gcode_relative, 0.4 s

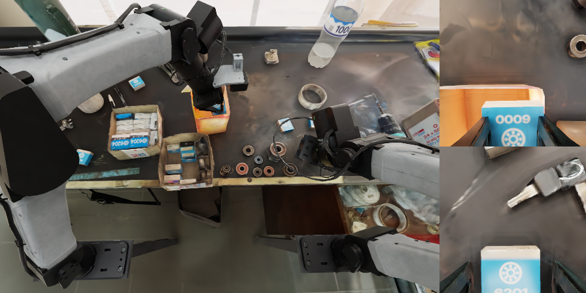R 262 -291 21, 39 -18 -90, -41 -91 0, 62. L 372 -15 116, 4 -42 -91, -99 -10 1, 37. Camera 52 -2 548, 41 -3 -91, -2 -100 2

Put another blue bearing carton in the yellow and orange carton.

T1 G91 G1 X0.0 Y0.0 Z0.0 A0.0 B0.0 C0.0 S61.6
T2 G91 G1 X-0.7 Y0.7 Z-1.7 A0.1 B0.1 C-0.2 S33.0
